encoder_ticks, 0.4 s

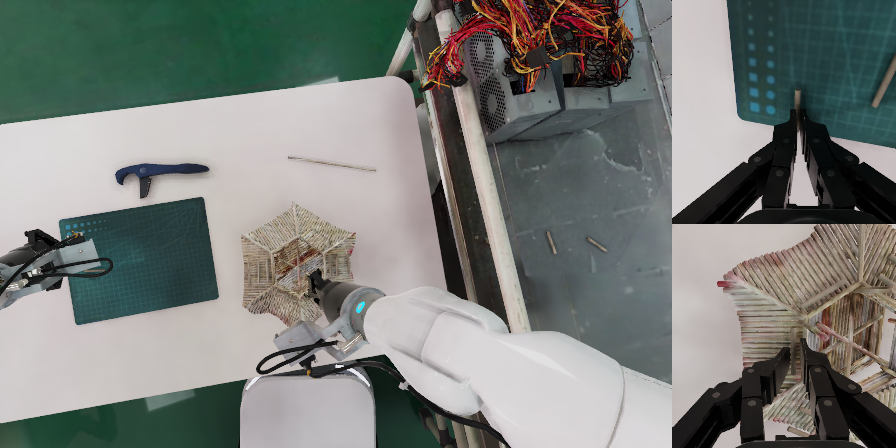R joints 100 -76 -101 74 -92 -59 25, 378 -13 131, 1 25 -97, 83 54 15, 9. L joints -80 52 91 -28 89 40 -6, 468 486 16, 25 13 -96, -94 -21 -27, 3. Camera 452 1 865, 7 -7 -100, -1 -100 7
3188,1188,894,2889,997,1381,2330,9,1132,2639,3082,1726,3063,2504,1977,3

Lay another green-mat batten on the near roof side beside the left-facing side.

3235,1209,907,2933,1028,1335,2360,9,1079,2600,3134,1589,3127,2547,1865,0
